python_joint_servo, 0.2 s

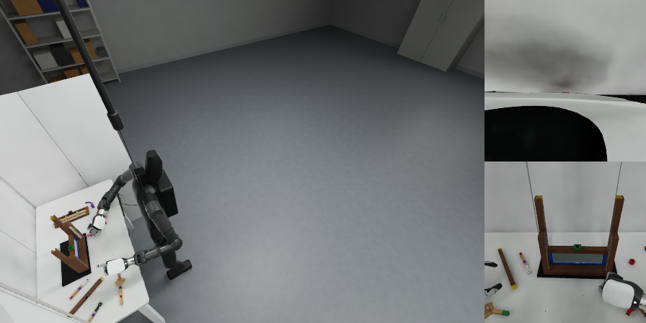R joints -24 -39 49 5 -116 -5 -21, 483 -117 24, 69 -1 -72, 1 100 0, 14, tips -57 135 171, -53 172 165, -41 122 106, -58 127 97, -85 124 93. L joints 11 19 10 -23 33 -5 -3, 403 265 170, 66 -61 -44, 69 25 68, 51, tips -5 116 188, -5 188 182, 5 124 115, 24 130 113, 45 130 116. Camera -29 1224 1692, -37 -59 -72, -84 53 0
right.servo_j([-0.426, -0.672, 0.859, 0.080, -2.020, -0.080, -0.368])
right.gripper.move(0.014)
right.move_thumb(-0.057, 0.135, 0.171)
right.move_index(-0.053, 0.172, 0.165)
right.move_middle(-0.041, 0.122, 0.106)
right.move_ring(-0.058, 0.127, 0.097)
right.move_little(-0.085, 0.124, 0.093)
left.servo_j([0.192, 0.338, 0.176, -0.407, 0.581, -0.084, -0.046])
left.gripper.move(0.051)
left.move_thumb(-0.005, 0.116, 0.188)
left.move_index(-0.005, 0.188, 0.182)
left.move_middle(0.005, 0.124, 0.115)
left.move_ring(0.024, 0.130, 0.113)
left.move_little(0.045, 0.130, 0.116)

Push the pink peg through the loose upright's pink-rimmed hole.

right.servo_j([-0.430, -0.679, 0.850, 0.078, -2.012, -0.081, -0.361])
right.gripper.move(0.000)
right.move_thumb(-0.058, 0.135, 0.171)
right.move_index(-0.052, 0.172, 0.165)
left.gripper.move(0.050)
left.move_index(-0.005, 0.189, 0.182)
